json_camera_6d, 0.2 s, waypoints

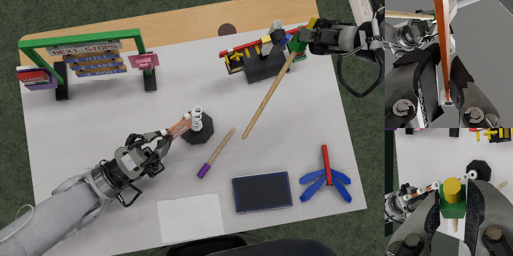R 193 -156 803, -59 -22 78, 80 -5 59, 18. L -55 14 995, 79 -60 -17, -58 -80 12, 3. Camera 1186, 0 -17 -99
{"right": {"position": [0.193, -0.156, 0.803], "rotation": [0.094, -0.973, -0.210, 0.804, -0.050, 0.592], "gripper": 0.018}, "left": {"position": [-0.055, 0.014, 0.995], "rotation": [0.207, -0.003, 0.978, -0.583, -0.803, 0.121], "gripper": 0.003}}

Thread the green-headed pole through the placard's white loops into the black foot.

{"right": {"position": [0.180, -0.158, 0.784], "rotation": [-0.010, -0.946, -0.324, 0.794, -0.205, 0.572], "gripper": 0.000}, "left": {"position": [-0.055, 0.014, 0.995], "rotation": [0.208, -0.003, 0.978, -0.583, -0.804, 0.121], "gripper": 0.000}}
